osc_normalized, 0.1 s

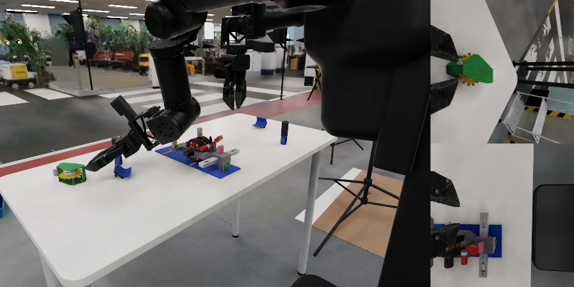R 370 -69 199, 0 0 -100, -3 100 0, 27. L 587 338 47, 58 64 -51, 75 -67 1, 29. Camera -232 644 403, 65 -68 -34, -72 -70 0

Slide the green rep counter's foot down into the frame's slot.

[0.000, 0.000, 0.000, 0.000, 0.000, 0.000, 0.43, 0.011, 0.010, -0.011, 0.000, 0.000, 0.000, 0.37]
